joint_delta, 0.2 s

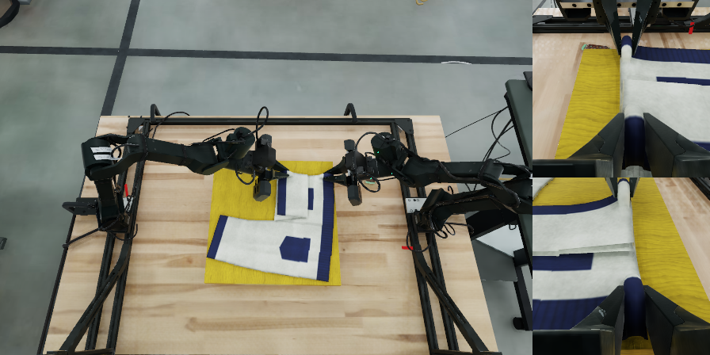R joints -37 68 17 21 -31 -15, 112 -163 125, 3 90 -43, 100 -4 -2, 12. L joints 19 108 61 17 18 9, 113 -36 146, -2 -89 -46, -100 2 1, 12. Camera -306 15 1041, 41 0 -91, 0 -100 0

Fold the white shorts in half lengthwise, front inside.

R500495504490500502488 L501483499486501503488
